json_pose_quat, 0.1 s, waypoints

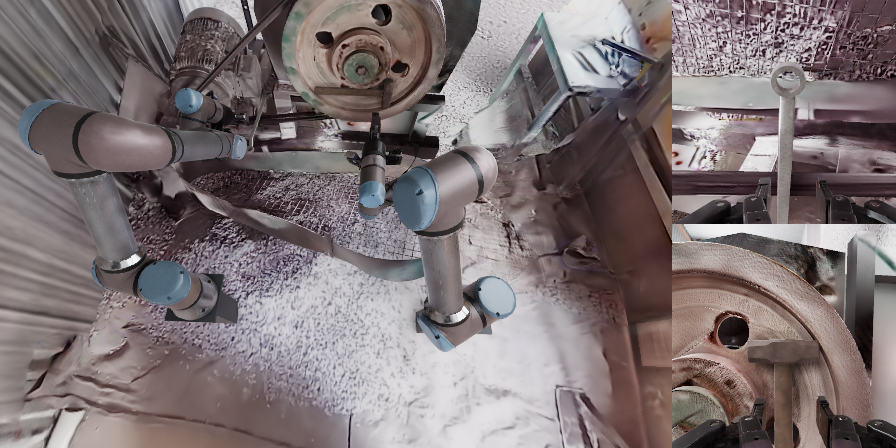R 569 -126 741, 100 -4 -6, -6 -2 -100, 44. L 684 388 574, 49 -25 -83, 7 97 -24, 40. Camera -179 -9 1555, 41 0 -91, 4 -100 2
{"right": {"position": [0.569, -0.126, 0.741], "rotation": [0.471, -0.508, 0.519, -0.500], "gripper": 0.044}, "left": {"position": [0.684, 0.388, 0.574], "rotation": [0.257, 0.004, 0.958, -0.129], "gripper": 0.040}}

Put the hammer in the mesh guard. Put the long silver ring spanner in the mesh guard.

{"right": {"position": [0.572, -0.119, 0.737], "rotation": [0.472, -0.514, 0.507, -0.506]}, "left": {"position": [0.689, 0.386, 0.570], "rotation": [0.258, 0.006, 0.958, -0.127]}}
